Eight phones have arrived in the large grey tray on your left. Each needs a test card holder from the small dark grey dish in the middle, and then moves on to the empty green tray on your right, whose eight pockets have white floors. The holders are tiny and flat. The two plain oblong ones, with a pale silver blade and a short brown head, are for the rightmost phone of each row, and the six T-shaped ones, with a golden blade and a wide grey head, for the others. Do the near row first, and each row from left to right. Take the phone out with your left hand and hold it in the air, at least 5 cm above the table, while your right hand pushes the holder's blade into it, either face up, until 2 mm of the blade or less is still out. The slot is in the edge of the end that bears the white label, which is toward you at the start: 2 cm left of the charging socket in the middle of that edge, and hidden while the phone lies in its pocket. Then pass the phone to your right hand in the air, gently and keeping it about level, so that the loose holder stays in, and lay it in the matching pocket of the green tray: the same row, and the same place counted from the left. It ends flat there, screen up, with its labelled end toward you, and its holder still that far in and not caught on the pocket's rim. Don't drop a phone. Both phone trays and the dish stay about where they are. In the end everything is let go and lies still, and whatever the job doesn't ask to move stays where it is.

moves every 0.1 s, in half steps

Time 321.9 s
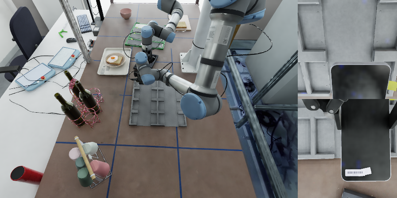C555 R498729498501600500400501504009 L491732465502594535400501505076

R494520569500494502507
R484538590500490502500
R478554605500486502500
R477566595500486502500
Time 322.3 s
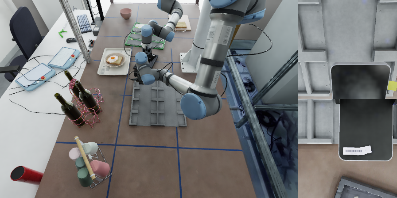C555 R497732505500600500400500502014 L491732465502594535400501505076

R479574580500488502500
R485566556500492500500
R491556535
R494540523
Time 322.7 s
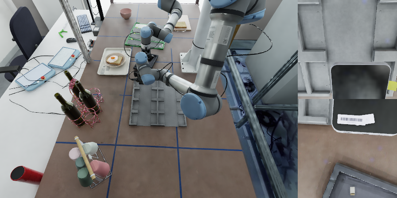C555 R494740514499600500400499497014 L491732465502594535400501505076

R497526512
R499514508
R501508506
R501504506
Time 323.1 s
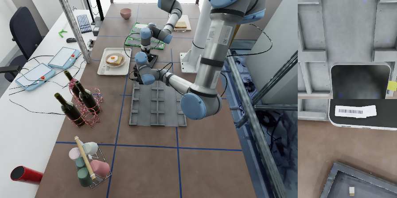C555 R494742515499600500400499496014 L491732465502594535400501505076

R500504504
R500504504
hold
hold
hold
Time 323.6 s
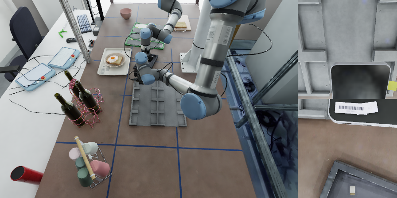C555 R494743515500600500400500496014 L491732465502594535400501505076

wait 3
R500512498
R500524498
R500532498
R500536496
R501530494
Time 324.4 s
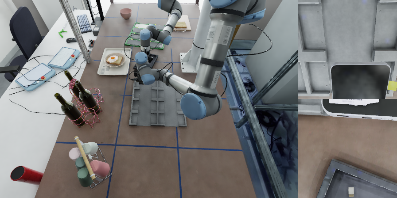C555 R494746516500600500400500497014 L491732465502594535400501505076

R503524494
R503514494
R503508494
R501504494
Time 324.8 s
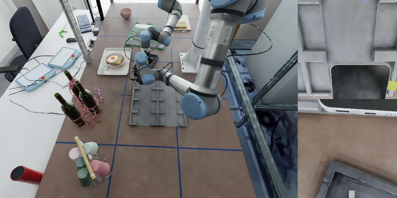C555 R494749516500600500400500497014 L491732465502594535400501505076

R501502494
R501500494
R502500496
R504500496
R504500496
R504500496
R504500496
R504500496
R504500496
R504500496
R504498496
R504496496
R504496496
R504496496
R504498496
R504498498
R502500498
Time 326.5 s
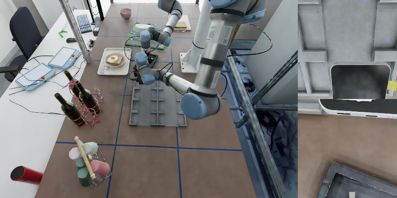C555 R494749515500600500400500497013 L491732465502594535400501505076

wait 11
R500502500500500500493
R500502500500500500493
R500502500500500500493
hold
